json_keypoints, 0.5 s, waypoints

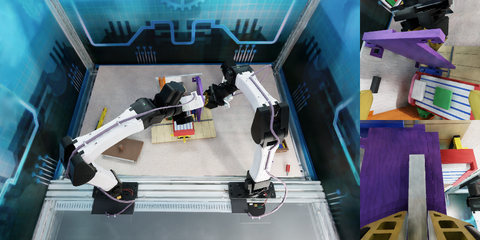R 358 -99 175, -10 70 -71, -99 -11 2, 16. L 294 -21 270, 58 -49 -65, -82 -30 -49, 92. Camera -152 -7 942, 48 2 -88, 0 -100 -2
{"right": {"points": [369.1, -182.6, 260.2, 375.4, -96.8, 174.7, 339.7, -100.8, 175.6]}, "left": {"points": [224.5, 38.2, 348.1, 248.2, -37.7, 242.3, 339.3, -4.1, 297.6]}}

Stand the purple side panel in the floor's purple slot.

{"right": {"points": [381.5, -178.2, 244.8, 382.1, -93.5, 159.2, 362.3, -95.8, 159.2]}, "left": {"points": [224.7, 38.3, 348.1, 247.8, -37.7, 242.0, 339.8, -4.1, 297.8]}}
